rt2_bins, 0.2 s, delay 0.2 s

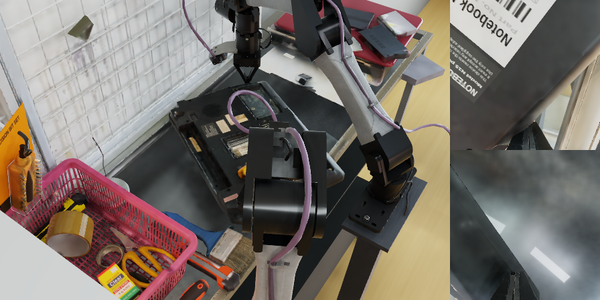R 443 -376 40, -7 7 -99, 52 -85 -10, 0. L 184 -37 26, 22 -11 -97, -96 -18 -20, 0. Camera -117 488 875, 40 -55 -73, -81 -58 -1

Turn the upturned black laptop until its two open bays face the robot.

0 114 123 128 138 134 128 255 143 133 128 124 132 125 255
